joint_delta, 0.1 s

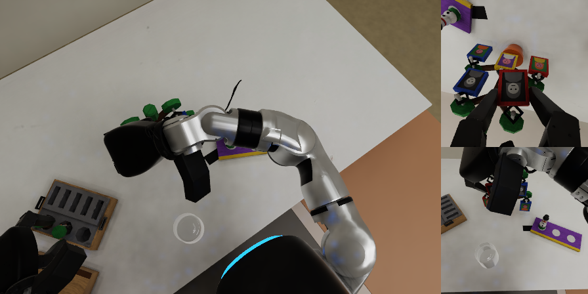R joints -99 -32 60 25 -28 -31 33, 370 48 174, 49 -20 -85, 1 97 -23, 43, tips -4 72 147, 0 130 144, -47 55 75. L joints -17 81 -14 10 -9 1 -1, 344 310 93, 18 -25 -95, 98 -7 20, 39, tips 12 77 135, 14 134 133, 55 59 66. Camera 116 21 765, 28 -17 -95, -54 -84 -1

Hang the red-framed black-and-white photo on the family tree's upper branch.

R488521511563481470473492i500500500 L496491491506511498502508t500501500m500500500
